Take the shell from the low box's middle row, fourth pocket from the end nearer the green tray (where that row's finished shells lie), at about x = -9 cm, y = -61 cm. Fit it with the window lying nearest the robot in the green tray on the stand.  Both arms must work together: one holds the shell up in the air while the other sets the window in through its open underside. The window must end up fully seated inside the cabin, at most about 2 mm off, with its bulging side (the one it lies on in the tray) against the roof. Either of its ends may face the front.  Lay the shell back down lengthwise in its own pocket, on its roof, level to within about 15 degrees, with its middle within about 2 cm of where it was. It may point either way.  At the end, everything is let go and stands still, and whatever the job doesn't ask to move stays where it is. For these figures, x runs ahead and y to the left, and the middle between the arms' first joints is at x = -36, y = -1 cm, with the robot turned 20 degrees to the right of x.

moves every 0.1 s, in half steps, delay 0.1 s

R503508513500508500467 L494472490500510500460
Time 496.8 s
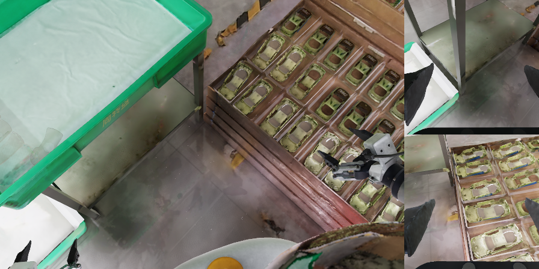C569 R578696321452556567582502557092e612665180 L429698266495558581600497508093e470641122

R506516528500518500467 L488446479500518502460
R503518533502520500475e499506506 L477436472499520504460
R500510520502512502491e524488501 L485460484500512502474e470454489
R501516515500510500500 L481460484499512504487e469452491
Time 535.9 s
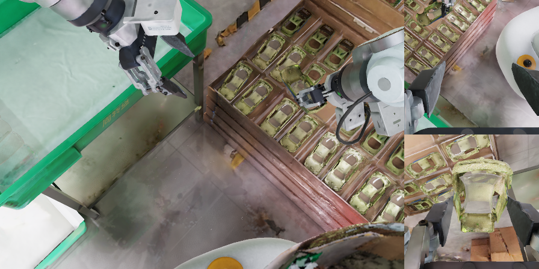C569 R563682341483592536409499458055e617541278 L501623318557582494490500401070e425551239

R525540518498522500490
R533548528500530500490
R526540520498522500490
R526540520498522500490
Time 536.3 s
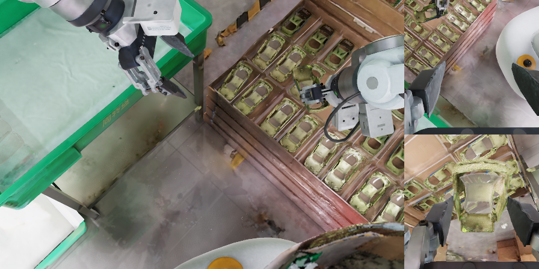C569 R569691345490592538403499476055e617547286 L501623318557582494490500400070e425551239

R530548529500530500490
R527542518498522498490 Le509490498
R526540520498522498490 Le511488498
R530548529500530500490e508548539
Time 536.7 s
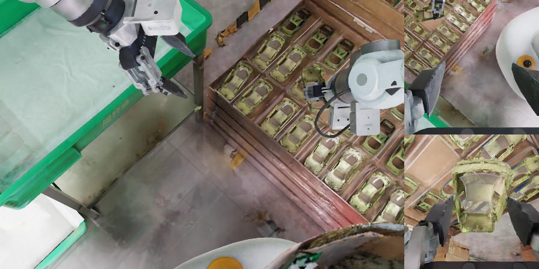C569 R574699350497592538400500494055e616553294 L501623318557582494490500401070e426550239

R526540522500522500490e512542529
R526540520500522500490
R531548527500530500490
R526540520498522500490
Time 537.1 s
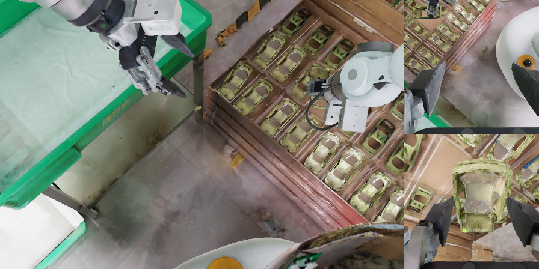C569 R580708355505592538401499513055e617561300 L501623318557582494490500401070e426550239

R526540522498522500490
R532548530500530500490
R528540521500522498490
R527540518500524498490
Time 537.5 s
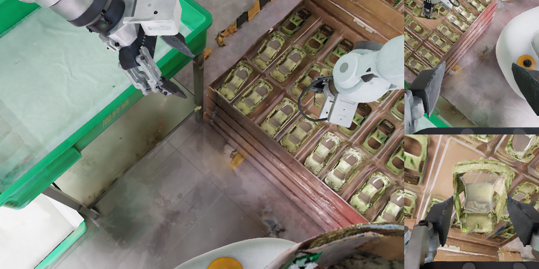C569 R586717359512593536405500531055e616570306 L501623318557582494490500401070e426549239

R528550521500532500490
R521538515498522500490 Le509490498
R518532512500520500490e505538513 Le511490498
R518536512500522500490e505542513
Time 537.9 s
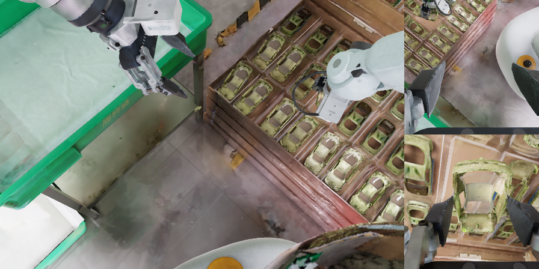C569 R591725362518593533412500548055e615577311 L501623318557582494490500401070e427549239

R521540507500522500490
R511522506500514500490
R507518504500510500490
R509518504500512500490
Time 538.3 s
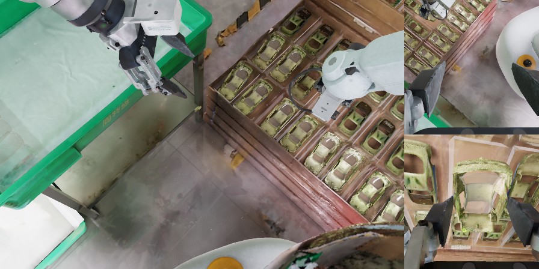C569 R594731364522593530419500559055e616584313 L501623318557582494490500401070e427548239

R510520502500512500490
R507516506500508500490
R505514503500506500490
R506512501500506500490
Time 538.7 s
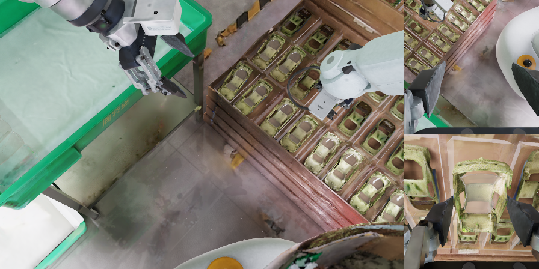C569 R596734364524593529424500565055e615587314 L501623318557582494490500401070e427548239

R504510501500508500490
R505510503500508500490
R503510503 Le509492498
R502506500 Le509492498
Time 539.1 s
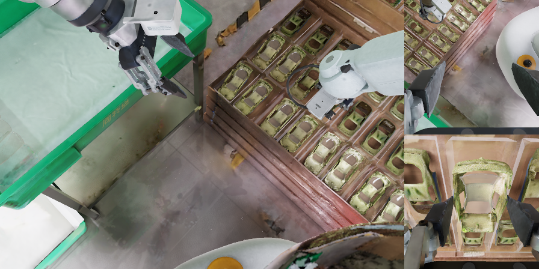C569 R597736364526593527427500568055e615589315 L501623318557582494490500401070e428548239

hold
hold
hold
R500506502
R500510502
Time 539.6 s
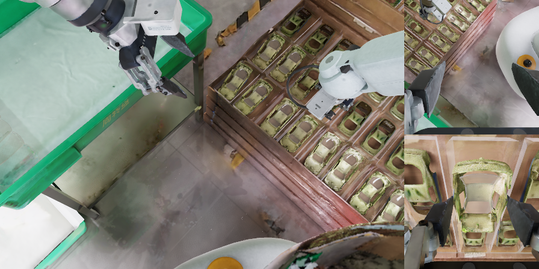C569 R597737365526593527427500569055e615589315 L501623318557582494490500401070e428547239

R500512500
R498512500
R500512500
R500512500
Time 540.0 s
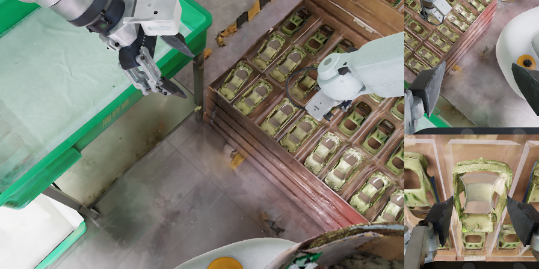C569 R597739365526593527427500569055e614591316 L501623318557582494490500401070e428547239

R500512500
R500512500
R500512500
R500512500
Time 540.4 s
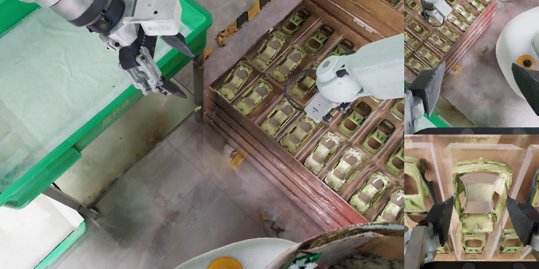C569 R597742365526593527427500569055e613593317 L501623318557582494490500401070e429547239

R500512500
R500512500
R500514500
R500514502
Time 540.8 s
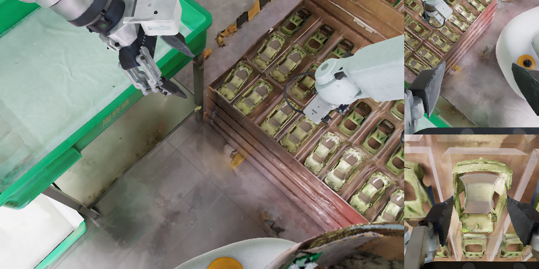C569 R597744364526593527427500569055e613595317 L501623318557582494490500401070e429547239

R500512502
R500500500
R500500500
hold
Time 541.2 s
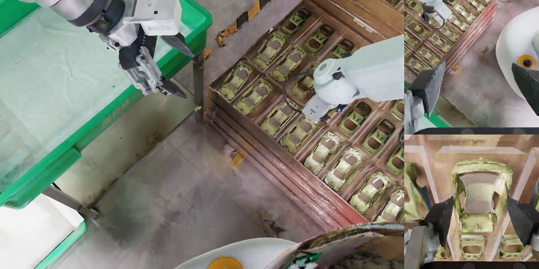C569 R597745366526592528427499569055e612596318 L501623318557582494490500401070e429547239

R500498498
hold
R500500498500500500514
R500500498500500500506
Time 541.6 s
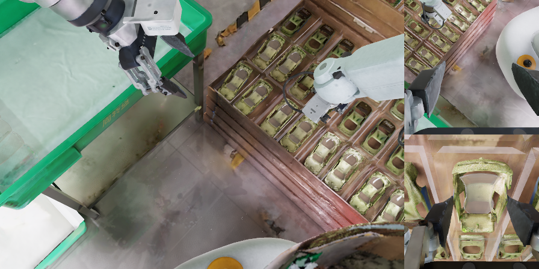C569 R597745366526593528427500569055e612596318 L501623318557582494490500401070e429547239

hold
hold
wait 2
R502488500
R500476500
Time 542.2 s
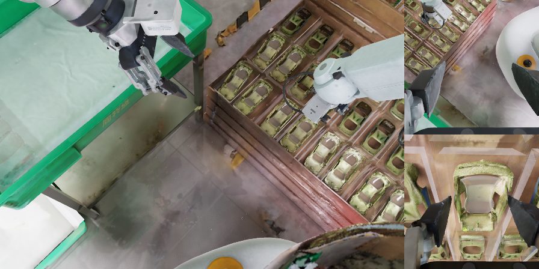C569 R596744365526593528427500569061e612595317 L501623318557582494490500401070e429547239

R487444487
R475418474
R456414459
R447420445
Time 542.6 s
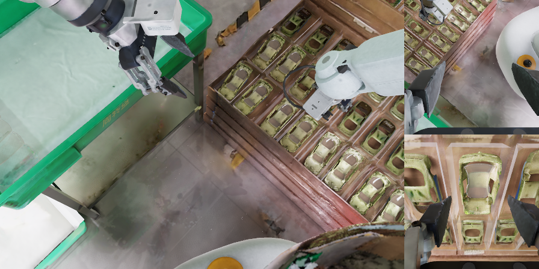C569 R593732362526592528428500569061e614587315 L501623318557582494490500401070e429547239

R464456459
R485488484
hold
hold
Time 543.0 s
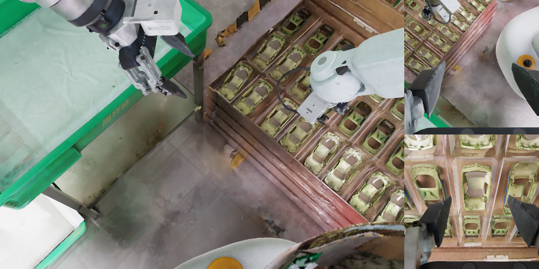C569 R588724356526593528427499569061e615580312 L501623318557582494490500401070e429547239

hold
hold
hold
hold
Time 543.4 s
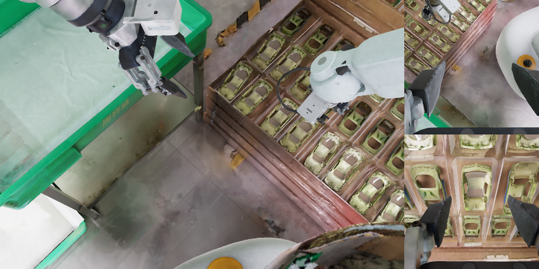C569 R588724356526593528427499569061e615580312 L501623318557582494490500401070e429547239

hold
hold
hold
hold
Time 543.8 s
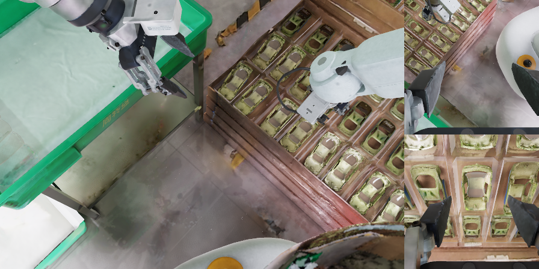C569 R588724356526593528427500569061e615580312 L501623318557582494490500401070e429547239

hold
hold
hold
hold
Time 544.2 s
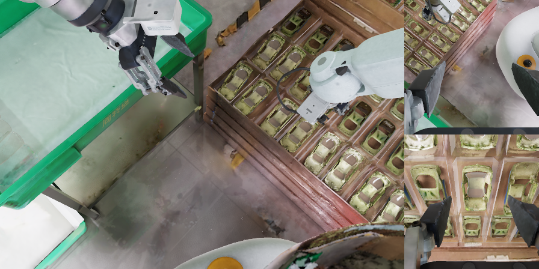C569 R588724356526593528427500569061e615580312 L501623318557582494490500401070e429547239

done
